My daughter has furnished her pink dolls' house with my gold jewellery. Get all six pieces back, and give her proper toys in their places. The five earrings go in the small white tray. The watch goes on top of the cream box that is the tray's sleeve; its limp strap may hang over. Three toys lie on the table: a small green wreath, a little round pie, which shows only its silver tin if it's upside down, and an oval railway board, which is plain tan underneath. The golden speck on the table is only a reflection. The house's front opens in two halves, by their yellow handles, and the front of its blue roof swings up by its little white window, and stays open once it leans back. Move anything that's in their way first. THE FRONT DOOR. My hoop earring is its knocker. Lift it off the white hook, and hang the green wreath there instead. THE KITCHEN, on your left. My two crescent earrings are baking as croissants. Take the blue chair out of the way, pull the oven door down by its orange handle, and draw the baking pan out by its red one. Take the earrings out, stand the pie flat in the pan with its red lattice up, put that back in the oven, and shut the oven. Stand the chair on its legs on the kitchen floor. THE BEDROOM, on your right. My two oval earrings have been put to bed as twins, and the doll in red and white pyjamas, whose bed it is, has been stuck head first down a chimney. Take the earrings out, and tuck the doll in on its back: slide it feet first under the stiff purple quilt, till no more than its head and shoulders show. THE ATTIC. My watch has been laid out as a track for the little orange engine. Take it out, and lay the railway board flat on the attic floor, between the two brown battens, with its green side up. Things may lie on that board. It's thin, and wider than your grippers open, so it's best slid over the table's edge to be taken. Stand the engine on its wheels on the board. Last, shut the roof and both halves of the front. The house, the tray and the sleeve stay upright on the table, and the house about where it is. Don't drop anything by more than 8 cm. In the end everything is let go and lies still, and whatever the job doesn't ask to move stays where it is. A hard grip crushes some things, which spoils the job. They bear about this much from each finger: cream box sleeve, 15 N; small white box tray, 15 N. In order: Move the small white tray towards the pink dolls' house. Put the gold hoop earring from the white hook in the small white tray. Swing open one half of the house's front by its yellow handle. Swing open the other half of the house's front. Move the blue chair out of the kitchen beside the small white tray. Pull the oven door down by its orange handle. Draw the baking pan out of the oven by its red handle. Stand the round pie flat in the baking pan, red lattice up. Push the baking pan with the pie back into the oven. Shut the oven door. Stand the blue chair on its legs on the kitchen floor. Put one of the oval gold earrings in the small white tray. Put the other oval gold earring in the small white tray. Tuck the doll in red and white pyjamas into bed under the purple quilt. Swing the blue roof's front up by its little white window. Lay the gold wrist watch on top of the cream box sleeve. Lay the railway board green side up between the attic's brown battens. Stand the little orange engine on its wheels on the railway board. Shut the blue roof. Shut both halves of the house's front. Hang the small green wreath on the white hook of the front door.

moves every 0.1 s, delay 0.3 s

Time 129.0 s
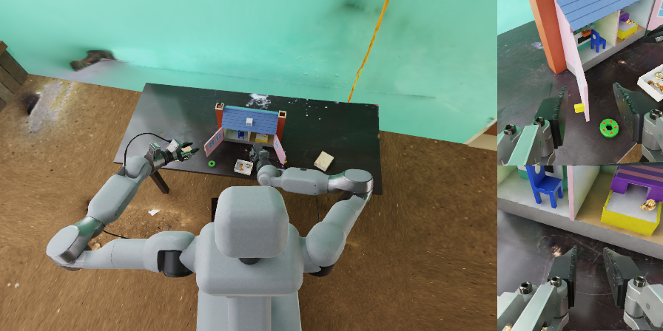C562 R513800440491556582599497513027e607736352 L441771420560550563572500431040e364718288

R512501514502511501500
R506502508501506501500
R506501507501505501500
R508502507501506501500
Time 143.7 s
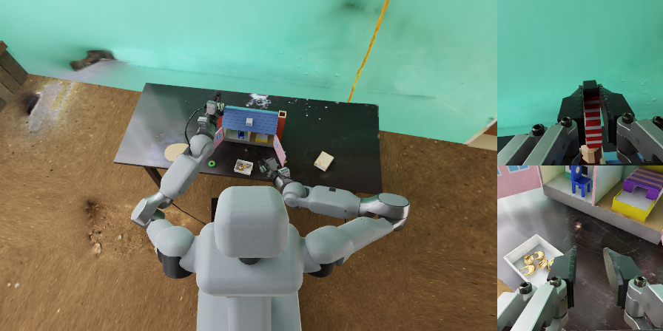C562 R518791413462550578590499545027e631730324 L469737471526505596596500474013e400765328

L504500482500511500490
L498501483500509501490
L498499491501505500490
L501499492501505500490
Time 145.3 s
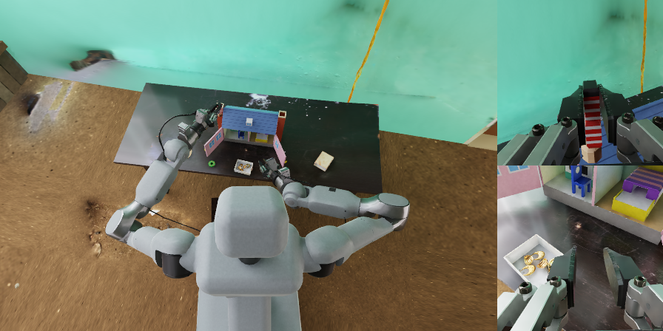C562 R518791413462550578590499545027e631730324 L470739457554506584584500446013e386757316

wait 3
R498501499505498495500 L502509495494497497490
R495502498511495490500 L504518490487493495490
R491506494512493488500 L510521486485492495490
R493508494511494488500 L511518485486492494490
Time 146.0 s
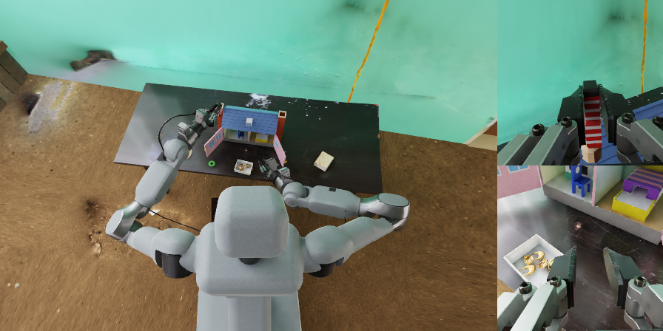C562 R519790414463548579589495545027e631731325 L469740456551508585586497449013e386758316

R494508495511494488500 L510519485485492494490
R494508495512493488500 L510519486485492494490e506504506
R494508495512494488500 L509517486486492494490e504500509
R495508495512494488500e495510502 L509518487486492496490
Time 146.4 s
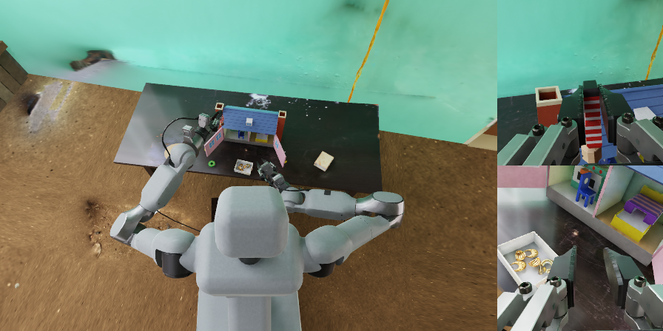C562 R515790412463540584581470550027e629733328 L471750451541526588591480463013e389762315

R493507495512493488500e495510502 L511519487485492495490
R495509496511494488500 L511517487486492494490e509500516
R494507496512494488500 L508515488486492495490e503493517
R494507496512494487500 L507517488486492496490
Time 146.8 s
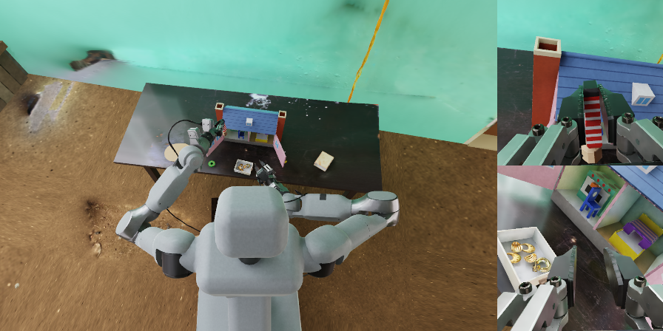C562 R513792411461530587569447549027e627735330 L473760445532543584593467482013e393764319

R494507497512494487500 L510517488486492495490
R494505498513494488500 L510519488485492494490e509496519
R495506498513494488511 L508518489485492494490e505491520
R495506498512494488511 L505518490486492496490
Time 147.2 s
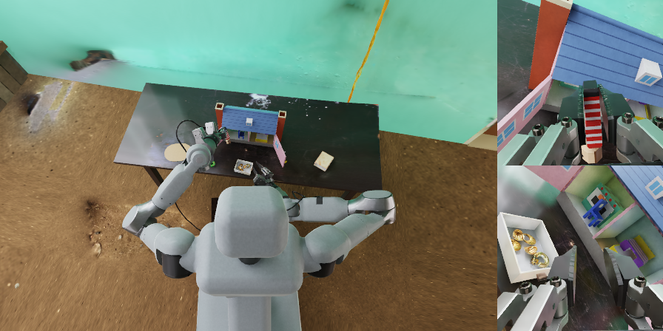C562 R509793409457521588550425542027e624737332 L476769439525561575590457506013e398765326

R495505498512494487508 L507519489486491496490
R494504498513494487500e495503504 L508520489485491495490e508493518
R494505498513494488500e495503504 L508520489485492494490e503487518
R495507497512494488500 L504519490485492496490
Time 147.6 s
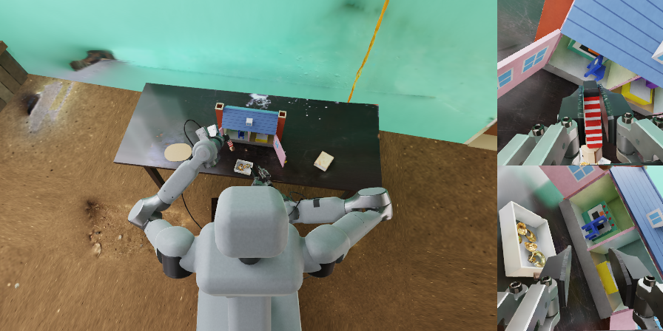C562 R507794408453514587534412533038e623737335 L477777435520574565586455525013e402764331

R495507497512494487500 L505520489485491496490
R494505499513494488500 L508520489485491495490e493475518
R494505498513494488500 L505521489485492496490e488469518
R495505498513494487500 L501520491485492497490
